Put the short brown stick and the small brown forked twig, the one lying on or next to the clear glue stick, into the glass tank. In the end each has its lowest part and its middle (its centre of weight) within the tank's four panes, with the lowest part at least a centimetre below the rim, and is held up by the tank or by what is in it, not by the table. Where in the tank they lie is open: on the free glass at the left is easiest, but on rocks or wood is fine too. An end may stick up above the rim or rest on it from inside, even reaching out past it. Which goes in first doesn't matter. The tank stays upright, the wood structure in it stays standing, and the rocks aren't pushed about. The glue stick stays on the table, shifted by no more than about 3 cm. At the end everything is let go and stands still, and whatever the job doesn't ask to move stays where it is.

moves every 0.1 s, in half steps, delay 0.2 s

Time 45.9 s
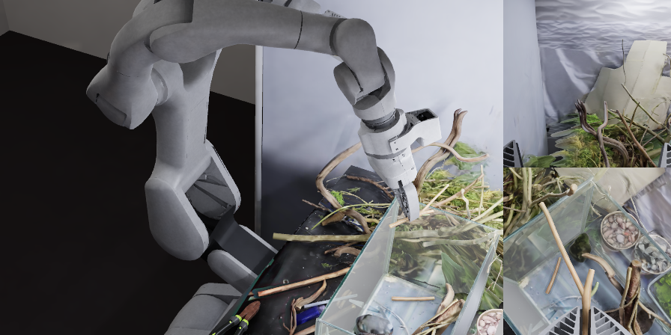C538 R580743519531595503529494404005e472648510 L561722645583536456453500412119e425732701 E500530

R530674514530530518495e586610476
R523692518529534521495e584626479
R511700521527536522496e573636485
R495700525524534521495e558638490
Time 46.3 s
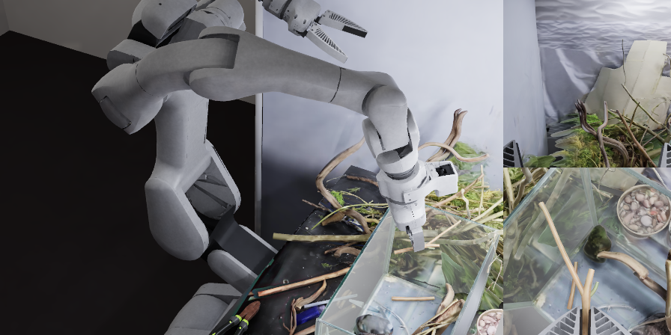C538 R587773522524596518508516402005e486666506 L561722645583536456453500412119e425732701 E500530

R484686526520530521496e542630494
R479660524516526519496e531616500
R474626520512520514496e519590502
R479582511505512511495e507556501
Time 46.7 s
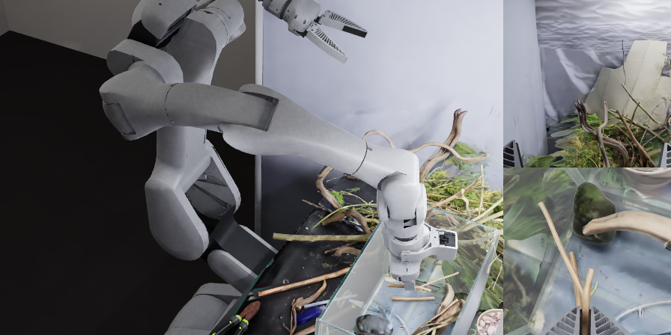C538 R586808528516594529483531406005e496689505 L561722645583536456453500412119e425732701 E500530

R493538499502506504496e505526502
R496512497
R499504494
R502502495
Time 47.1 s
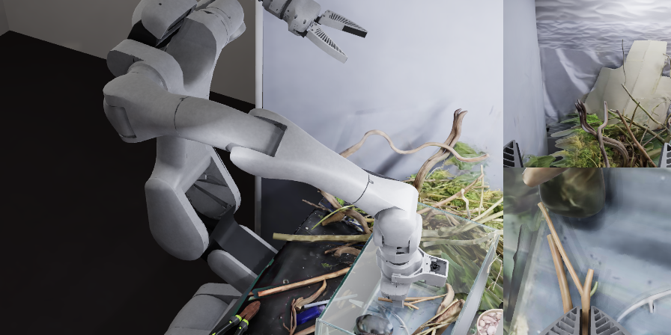C538 R583818529513594531477533408005e498698505 L561722645583536456453500412119e425732701 E500530

R501502493
R501502493
R503502492
R503500492
R501500493
R501502493
R503502492
R502500490
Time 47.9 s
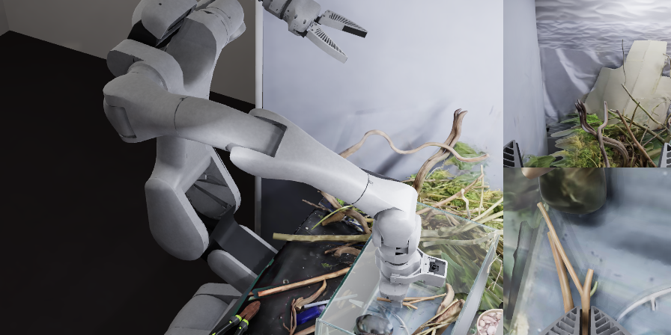C538 R583818530513594531477533409005e497698505 L561722645583536456453500412119e425732701 E500530

R502500490
R503500492
R503500492
R504500491
R504500491
R503500492
R499502494
R499502494
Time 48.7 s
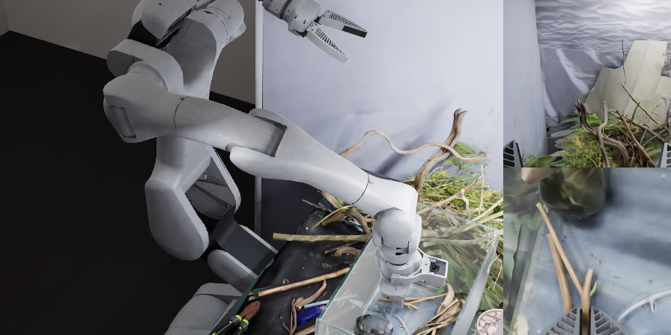C538 R583818529514594531477533409005e497698505 L561722645583536456453500412119e425732701 E500530

R501502493
R503500489
R503500489
R503500492
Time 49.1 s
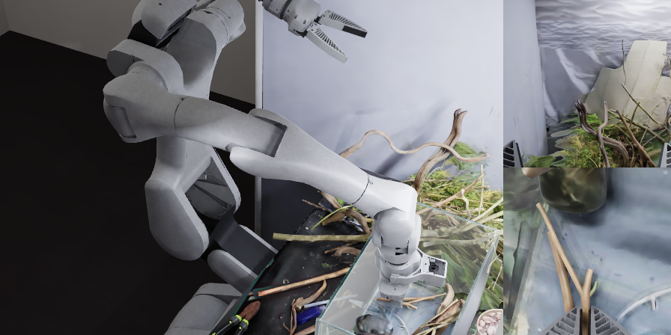C538 R583818530514594531477533409005e497698505 L561722645583536456453500412119e425732701 E500530

R499502494
R499502494
R501502493
R502500490497500499514
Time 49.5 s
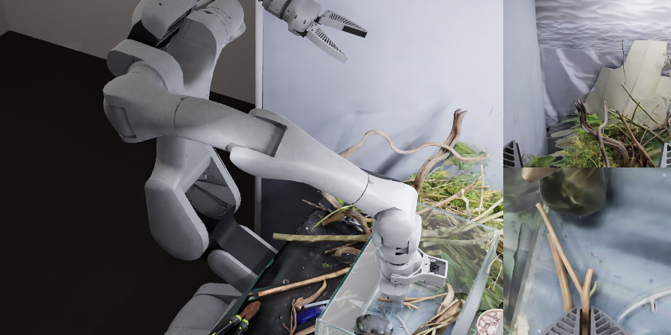C538 R583818530514594531477533409005e497698505 L561722645583536456453500412119e425732701 E500530

R502500490497500499514
R502500490497500499512
R503500489
R503500489
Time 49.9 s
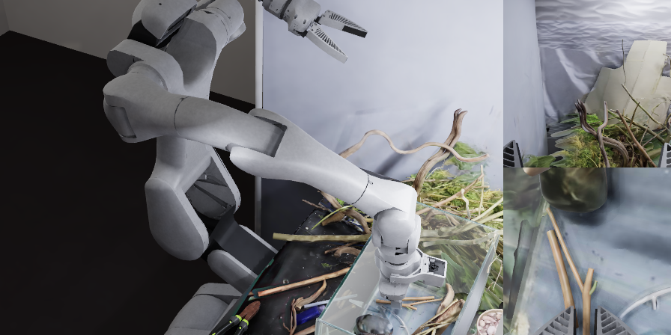C538 R583818530513594531477534409017e497698505 L561722645583536456453500412119e425732701 E500530

R503500489
R503500489
R503500489
R503500492
R506454486493492495500
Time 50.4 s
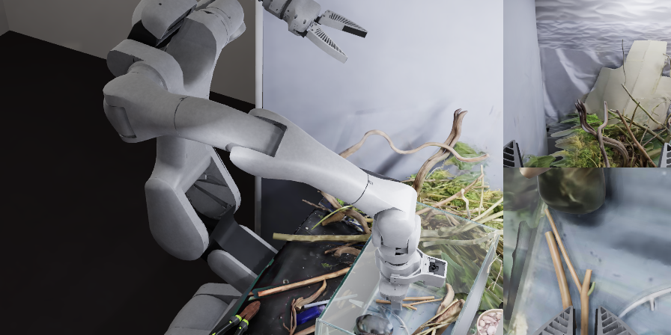C538 R583818529514594531477533408017e497696505 L561722645583536456453500412119e425732701 E500530

R510406479488484490500
R518376475488480486500
R518374475487478484500
R510374479486478485500
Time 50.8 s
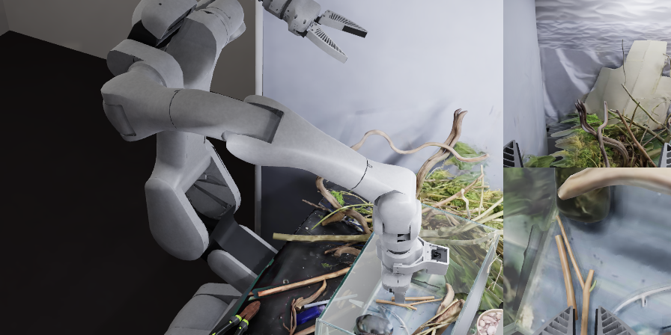C538 R584805526516595526487528405017e495687504 L561722645583536456453500412119e425732701 E500530

R504372482484478486500
R502370481484478486500
R496372479482478487500
R488374481480478488500
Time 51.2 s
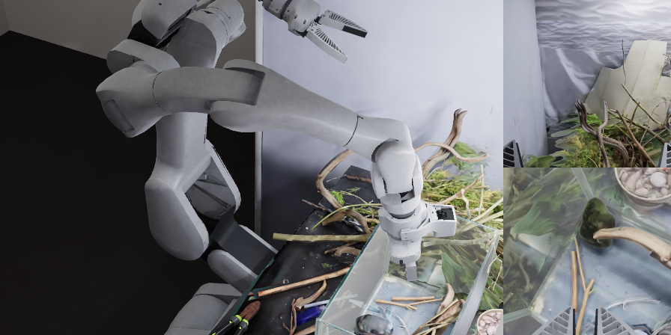C538 R585781523521596518505518402017e488670505 L561722645583536456453500412119e425732701 E500530

R483374484480478488500
R481376485479478486500
R478376484477478487500
R487420493486488491500
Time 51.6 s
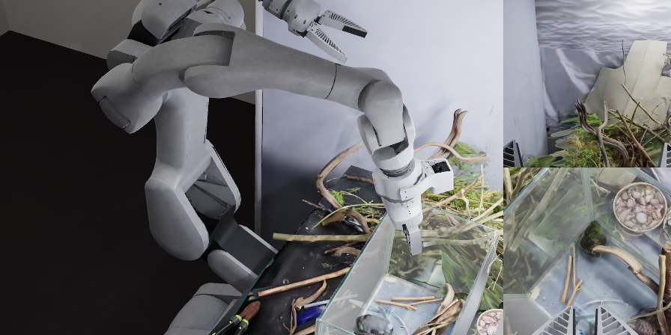C538 R582757520527596508521503402017e479656507 L561722645583536456453500412119e425732701 E500530

R496466497496496497500
R497494499
hold
hold
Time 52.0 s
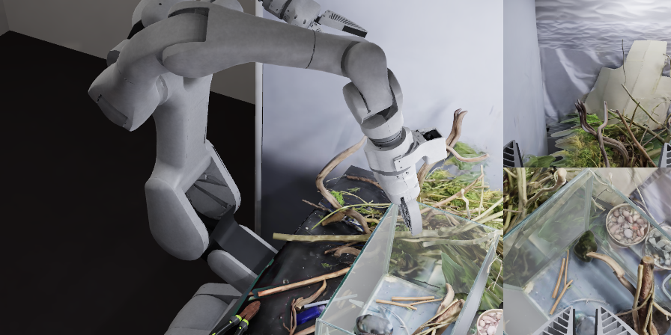C538 R581747519530595505526497404017e473650508 L561722645583536456453500412119e425732701 E500530

hold
hold
hold
hold
hold
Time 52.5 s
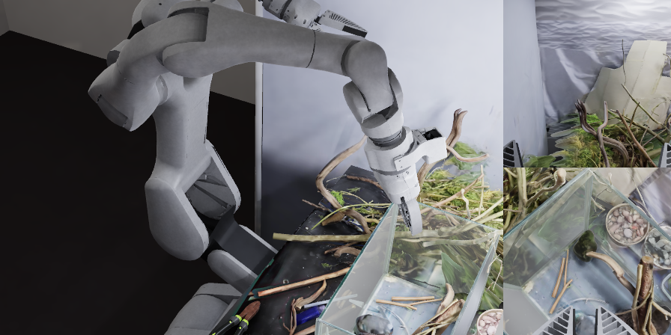C538 R580747519530595505527496404017e473650508 L561722645583536456453500412119e425732701 E500530

hold
hold
hold
hold
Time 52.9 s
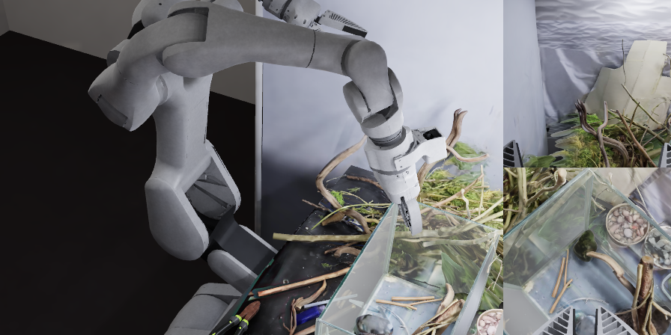C538 R580747519530595505527496404017e473650508 L561722645583536456453500412119e425732701 E500530

hold
hold
